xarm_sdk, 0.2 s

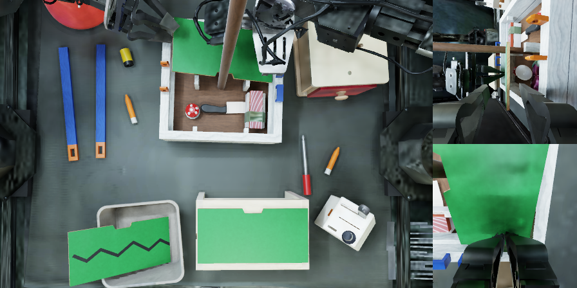R 204 -107 105, 1 1 -100, 100 -2 1, 0. L 212 71 151, -26 -92 -30, 1 31 -95, 41. Camera -2 3 701, 3 -3 -100, 0 -100 3
right.set_servo_cartesian([203.6, -106.8, 104.5, 179.2, -0.6, 88.9])
right.set_gripper_position(0)
left.set_servo_cartesian([212.4, 71.4, 150.8, -107.6, -4.4, 165.4])
left.set_gripper_position(540)

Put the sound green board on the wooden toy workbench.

right.set_servo_cartesian([201.6, -105.7, 94.0, 179.6, 0.5, 88.9])
left.set_servo_cartesian([209.7, 59.6, 149.6, -107.5, -3.7, 164.9])
left.set_gripper_position(551)
